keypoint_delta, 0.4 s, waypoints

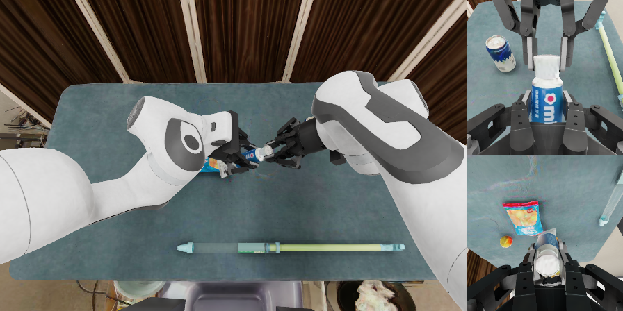R 91 622 264, -67 74 1, -11 -9 -99, 28. L 44 656 264, 70 71 2, 1 1 -100, 38. Camera 859, -1 93 38, 100 1 0

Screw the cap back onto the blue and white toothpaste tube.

R501501499499500472501500527 L500500500500499538500500462
